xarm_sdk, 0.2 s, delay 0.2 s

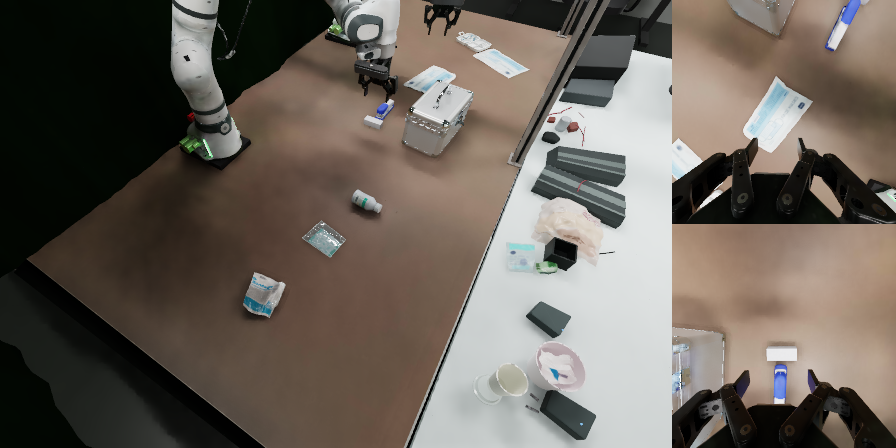R 418 -85 124, 0 0 -100, -100 -3 0, 87. L 484 334 220, 0 0 -100, -93 -37 0, 62. Camera 860 -1137 868, -29 50 -81, 86 51 1
right.set_servo_cartesian([418.4, -85.2, 123.8, 179.7, 0.1, -88.4])
right.set_gripper_position(844)
left.set_servo_cartesian([483.8, 333.8, 220.0, -179.8, -0.2, -68.4])
left.set_gripper_position(606)

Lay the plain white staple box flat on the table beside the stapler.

finish()
